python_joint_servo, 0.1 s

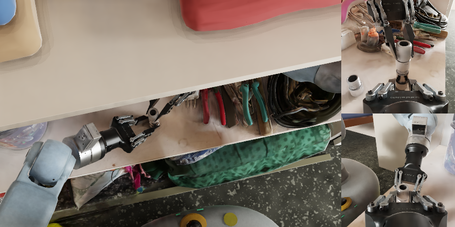R joints -2 67 -47 53 33 20 -82, 405 38 90, -51 70 -50, 81 59 1, 26. L joints 51 -49 6 -92 -16 9 40, 404 39 17, 28 -79 -55, -94 -33 1, 27. Camera 136 55 1003, 28 -6 -96, -22 -98 0
right.servo_j([-0.036, 1.173, -0.826, 0.933, 0.570, 0.356, -1.428])
right.gripper.move(0.026)
left.servo_j([0.894, -0.855, 0.107, -1.605, -0.285, 0.163, 0.691])
left.gripper.move(0.027)

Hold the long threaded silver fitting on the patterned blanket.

right.servo_j([-0.026, 1.163, -0.875, 0.933, 0.605, 0.360, -1.389])
right.gripper.move(0.000)
left.gripper.move(0.000)
